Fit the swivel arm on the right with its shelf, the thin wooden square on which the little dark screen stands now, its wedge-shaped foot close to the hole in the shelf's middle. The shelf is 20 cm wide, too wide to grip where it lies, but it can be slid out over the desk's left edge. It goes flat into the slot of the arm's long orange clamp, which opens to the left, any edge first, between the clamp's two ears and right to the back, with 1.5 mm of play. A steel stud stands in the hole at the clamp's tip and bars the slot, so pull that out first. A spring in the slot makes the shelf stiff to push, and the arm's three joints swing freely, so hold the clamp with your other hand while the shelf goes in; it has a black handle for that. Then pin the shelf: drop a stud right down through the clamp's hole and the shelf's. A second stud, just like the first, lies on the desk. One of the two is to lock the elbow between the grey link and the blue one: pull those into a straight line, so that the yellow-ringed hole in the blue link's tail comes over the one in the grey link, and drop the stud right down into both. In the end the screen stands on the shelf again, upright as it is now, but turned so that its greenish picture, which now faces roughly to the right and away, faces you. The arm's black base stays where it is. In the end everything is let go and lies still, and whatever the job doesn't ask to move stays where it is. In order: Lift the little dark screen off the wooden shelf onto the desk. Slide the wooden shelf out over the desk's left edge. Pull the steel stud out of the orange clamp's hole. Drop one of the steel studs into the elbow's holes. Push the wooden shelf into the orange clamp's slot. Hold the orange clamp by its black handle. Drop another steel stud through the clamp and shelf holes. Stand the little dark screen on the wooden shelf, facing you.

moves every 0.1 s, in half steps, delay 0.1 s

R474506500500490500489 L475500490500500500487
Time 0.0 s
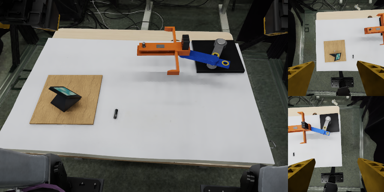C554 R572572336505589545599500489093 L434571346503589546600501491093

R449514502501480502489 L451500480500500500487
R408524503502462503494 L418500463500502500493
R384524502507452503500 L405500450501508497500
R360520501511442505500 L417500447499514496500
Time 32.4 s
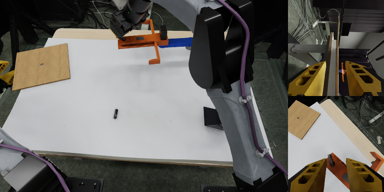C554 R476609394459582539568499573040 L365644388552500586497400502040

R484494498
R493498500
hold
R501502502
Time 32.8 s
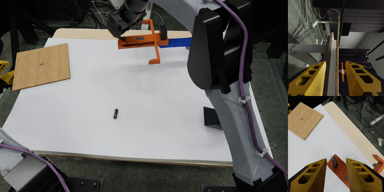C554 R473608393456581539566500575040 L365644388552500586497400502040

R502502503
R502502503
R502502503
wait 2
R498506504501488502491
R495510503503474505491
R489512502504464507494
R487506502508460509500
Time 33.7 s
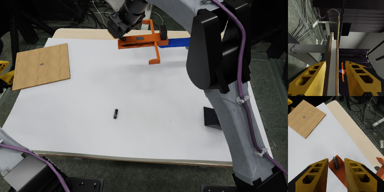C554 R472610392453581535560500580032 L365644388552500586497400502040

R492502505507468507500
R493498507507474507500
R496496508506484506500
R499500506502490503500
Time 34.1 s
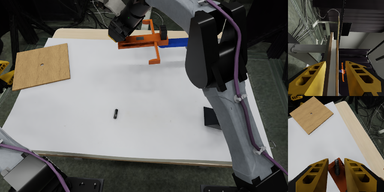C554 R471613392447580529548501587031 L365644388552500586497400502040

R503502505
R504506507
R506508506498500501500
R506510506
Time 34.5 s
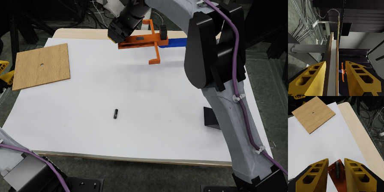C554 R469614392445579527544500590031 L365644388552500586497400502040

R506510506
R509506506
R507504507
R507502507
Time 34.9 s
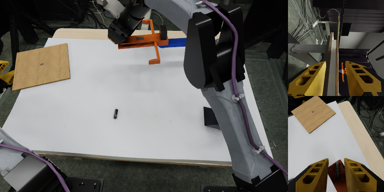C554 R469615392445579526544501590031 L365644388552500586497400502040

R509502506
R509502506
R506502506
R504502502
hold
R498504497
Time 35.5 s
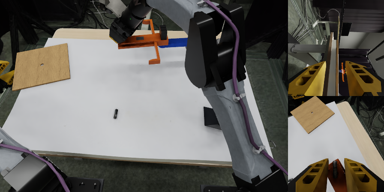C554 R471615393445579527545501589031 L365644388552500586497400502040

R498502497
R499500498
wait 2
R494498494500500500491
R490496492500498500491
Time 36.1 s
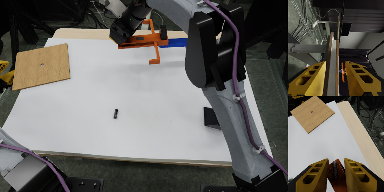C554 R471615393445579527545501589031 L365644388552500586497400502040

R490496492500498500473
R492494496500500500478
R495494496500500500492
R496494498500500500493
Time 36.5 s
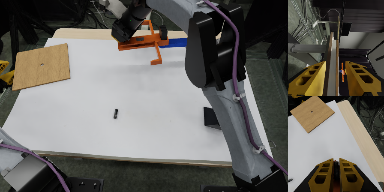C554 R471616392445579526545501589008 L365644388552500586497400502040

R496494498500500500493
R496494498
R496494498
R496494498
R496494498
R496482498503500501493
R498472497
R499462496504500502493
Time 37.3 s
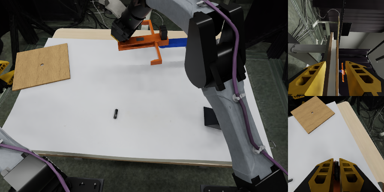C554 R470615393445579527545501589008 L365644388552500586497400502040

R504454495507500503493
R508440490508502504493
R508416487513502506493
R519406464514508507493
